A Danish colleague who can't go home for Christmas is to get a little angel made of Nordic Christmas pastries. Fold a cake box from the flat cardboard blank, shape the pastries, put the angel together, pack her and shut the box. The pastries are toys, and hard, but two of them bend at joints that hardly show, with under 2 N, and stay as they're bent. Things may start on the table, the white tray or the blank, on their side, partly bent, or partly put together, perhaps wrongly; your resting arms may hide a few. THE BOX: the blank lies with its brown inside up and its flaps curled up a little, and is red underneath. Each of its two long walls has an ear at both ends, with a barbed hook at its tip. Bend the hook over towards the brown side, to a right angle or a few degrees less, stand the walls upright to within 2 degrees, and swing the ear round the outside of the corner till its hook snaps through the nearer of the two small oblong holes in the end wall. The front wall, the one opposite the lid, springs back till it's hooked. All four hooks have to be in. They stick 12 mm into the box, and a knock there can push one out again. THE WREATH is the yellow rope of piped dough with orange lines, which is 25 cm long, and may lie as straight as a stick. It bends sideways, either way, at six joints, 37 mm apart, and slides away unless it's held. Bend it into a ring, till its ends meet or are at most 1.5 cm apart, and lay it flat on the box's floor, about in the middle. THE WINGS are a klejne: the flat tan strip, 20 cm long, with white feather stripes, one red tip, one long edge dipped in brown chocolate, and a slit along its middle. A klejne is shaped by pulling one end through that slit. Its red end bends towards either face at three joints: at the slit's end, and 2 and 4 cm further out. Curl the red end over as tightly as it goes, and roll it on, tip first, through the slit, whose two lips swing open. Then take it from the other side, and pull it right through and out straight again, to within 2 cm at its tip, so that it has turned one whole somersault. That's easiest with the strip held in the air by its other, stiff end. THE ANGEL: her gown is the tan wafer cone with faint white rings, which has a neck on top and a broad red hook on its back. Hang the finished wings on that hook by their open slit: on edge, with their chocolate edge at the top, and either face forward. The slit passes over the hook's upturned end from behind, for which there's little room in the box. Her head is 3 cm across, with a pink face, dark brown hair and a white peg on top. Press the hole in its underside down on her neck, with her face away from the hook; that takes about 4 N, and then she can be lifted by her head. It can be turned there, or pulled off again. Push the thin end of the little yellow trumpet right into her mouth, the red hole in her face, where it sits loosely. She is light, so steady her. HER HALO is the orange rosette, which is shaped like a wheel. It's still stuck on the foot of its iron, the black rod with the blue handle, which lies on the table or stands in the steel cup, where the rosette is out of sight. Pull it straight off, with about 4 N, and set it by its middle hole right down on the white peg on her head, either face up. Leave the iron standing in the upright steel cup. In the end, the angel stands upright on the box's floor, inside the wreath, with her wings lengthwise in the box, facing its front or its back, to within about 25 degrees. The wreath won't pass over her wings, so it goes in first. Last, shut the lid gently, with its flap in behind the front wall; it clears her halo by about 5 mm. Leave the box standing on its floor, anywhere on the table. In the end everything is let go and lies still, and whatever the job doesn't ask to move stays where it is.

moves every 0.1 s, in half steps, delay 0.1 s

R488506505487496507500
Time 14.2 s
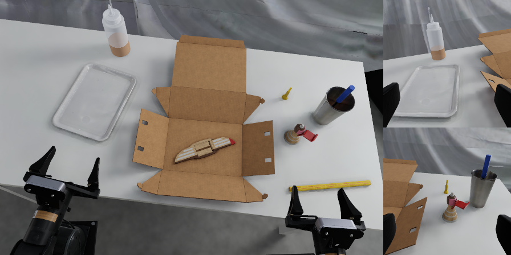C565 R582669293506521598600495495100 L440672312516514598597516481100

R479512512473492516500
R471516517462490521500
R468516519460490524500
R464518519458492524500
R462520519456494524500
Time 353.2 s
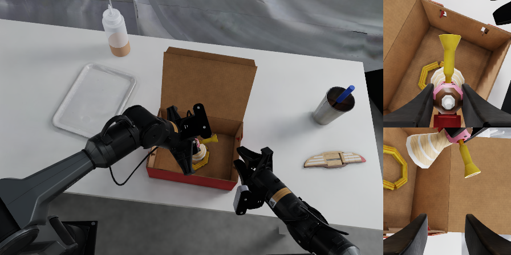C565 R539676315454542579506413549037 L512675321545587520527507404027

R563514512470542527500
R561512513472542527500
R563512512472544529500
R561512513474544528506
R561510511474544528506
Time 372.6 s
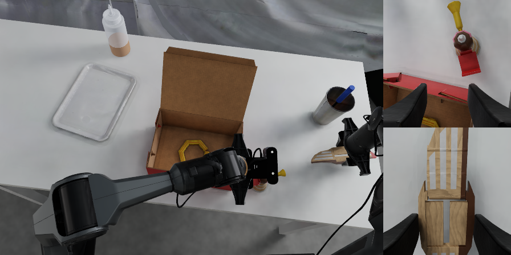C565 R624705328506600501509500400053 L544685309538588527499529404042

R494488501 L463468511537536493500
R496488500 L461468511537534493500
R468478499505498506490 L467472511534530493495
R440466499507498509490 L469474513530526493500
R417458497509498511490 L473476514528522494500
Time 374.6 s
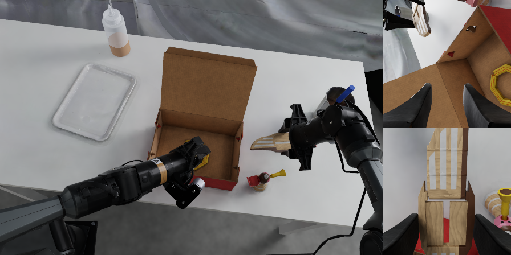C565 R571684328482596519508521402053 L516670313569554548455584469033

R415472495509500515490 L470482507528514496500
R405470496511502515490 L470482507530514497500
R405470498511502515490 L468480507530514497500
R407470498511502515490 L468480507532512497500
R407470498512502517490 L468482507532512497500
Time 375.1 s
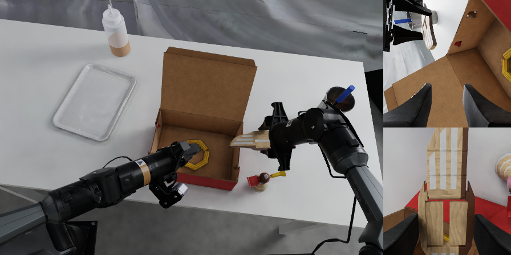C565 R555680327475594523507526404053 L510668314574545551454588489033

R408468500514502517490 L468482507532512499500
R408466502514504517490 L468484505532510499500
R436472504511504513490 L478488504522508498500
R436472504511504513490 L478488504522506498500
R436472504511502513490 L478486504520504498500
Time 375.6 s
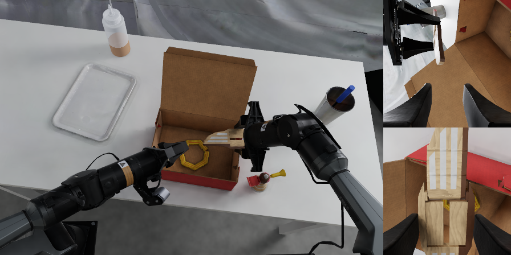C565 R539677327468590528504531405053 L503665315577535553453588510033

R432472504511500513490 L476486502522504500500
R440474503511500513490 L478488502520504498500
R460482504507502509490 L486492501514504499500
R466486505507502507490 L486492503514504499500
R468488505505502508490 L486492503514502499500
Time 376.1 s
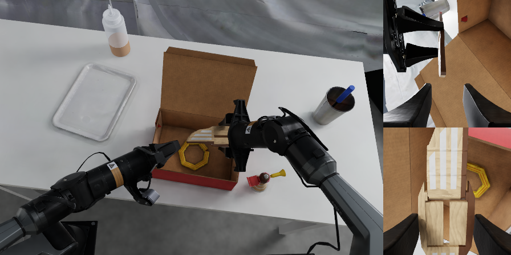C565 R528673327463587533502536407053 L499664315578529555453585522033

R470488505505500506490 L486492501514502499500
R472492504505500506490 L488492501514502499500
R476494504504500504490 L488490503510500497500
R478494506504500504490 L488492503510500497500
R478494506504500504490 L488492503510500497500
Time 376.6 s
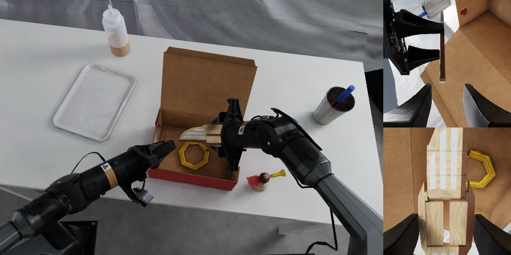C565 R523672327460585534500537407053 L496663316579525557452582531033

R478494506504500504490 L490494501510502499500
R484496505 L494494501506502499500
R490496505 L498494500
R494496505
R496496504 L500496500
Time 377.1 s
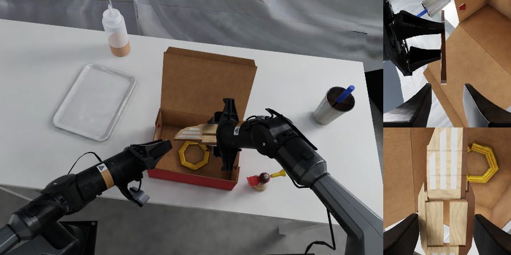C565 R521671327460584535499538408053 L494662316579523557451580535033

R496496504 L500494502
R496496504 L500494502
R496496504 L502496502
R496498504 L502496502
R496498504 L502494500
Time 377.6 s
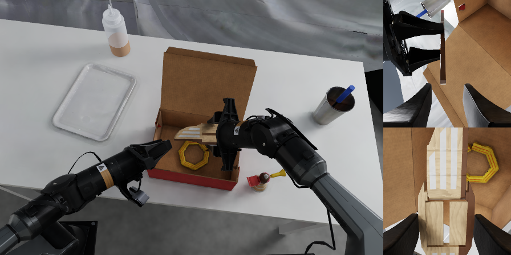C565 R521671327459584536499538408053 L494662316579523557451580536033

L502496500
L502496502
L500496502
L500496502
L519498510497500494500
L540502519499500492500
L548502524499500492500
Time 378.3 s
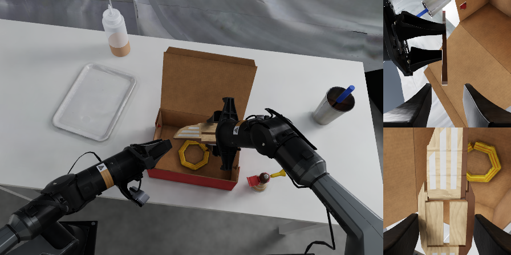C565 R520671328459584536499539408053 L495662316579522557452580536033

L549500530499500492500
L532498523499500492500
L530492519501500494500
L528494518
L530496519
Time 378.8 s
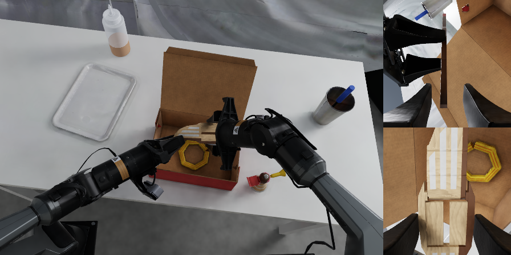C565 R520671328459584536499539408053 L502665320579522557452580536033

L522494516
L519494514499500494500
L519494512499500494500
L521496514
L521494514
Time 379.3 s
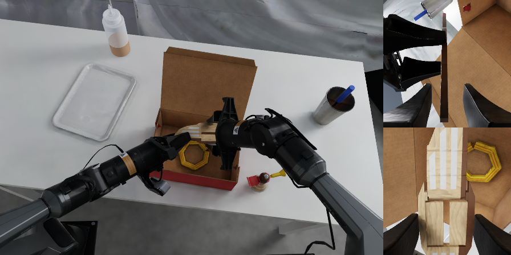C565 R520671328459584536499539408053 L505666322579522557452580536033

L521494514
L517494511
L511492509
L507492505
L507492505
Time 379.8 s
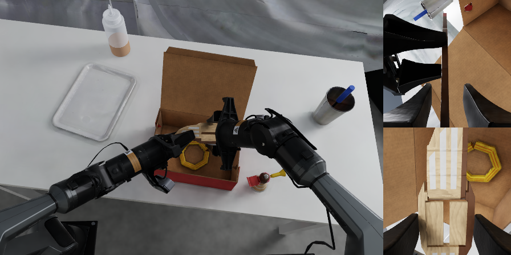C565 R520671328459584536499539408053 L507666324579522557452580536033

L507492505
L507492505
L507492505
L507494505
L507494505
L504494504
L504494504
L504494504
L504494504
L502496504
L502496502
L502496502
L502498502
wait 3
